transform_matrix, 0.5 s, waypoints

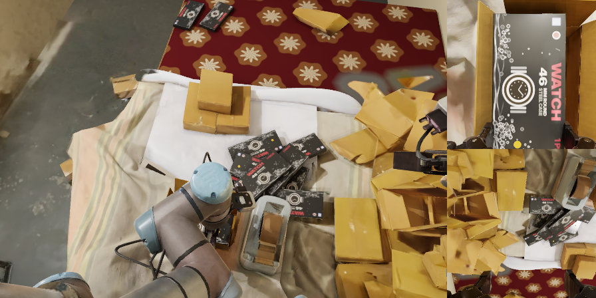R 370 -298 472, 49 -1 -87, -1 100 -1, 87. L 338 53 93, 0 0 -100, 99 -14 0, 80. Camera 113 15 940, 48 3 -88, 7 -100 0
right matrix: -0.874 -0.008 0.486 0.370 -0.012 1.000 -0.007 -0.298 -0.486 -0.012 -0.874 0.472; gripper: 0.087
left matrix: 0.137 0.991 -0.005 0.338 0.991 -0.137 -0.003 0.053 -0.003 -0.004 -1.000 0.093; gripper: 0.080

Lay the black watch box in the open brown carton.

left matrix: 0.136 0.990 -0.020 0.361 0.981 -0.138 -0.135 0.051 -0.137 -0.002 -0.991 0.085; gripper: 0.062
